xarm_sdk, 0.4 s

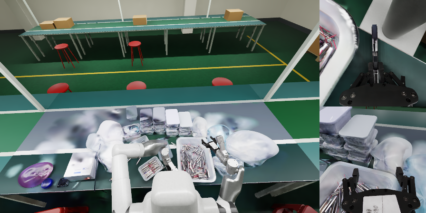R 461 -312 225, 92 28 -27, 29 -96 -1, 70. L 265 -35 28, -48 -27 -83, -50 86 1, 10. Camera -68 36 1161, 69 1 -72, -2 -100 -3
right.set_servo_cartesian([460.8, -311.8, 225.3, -177.5, -74.1, 14.5])
right.set_gripper_position(850)
left.set_servo_cartesian([264.8, -35.2, 27.8, 179.6, -33.6, -149.6])
left.set_gripper_position(122)

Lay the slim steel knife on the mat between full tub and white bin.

left.set_servo_cartesian([267.3, -35.7, 73.2, 180.1, -33.4, -149.8])
left.set_gripper_position(0)
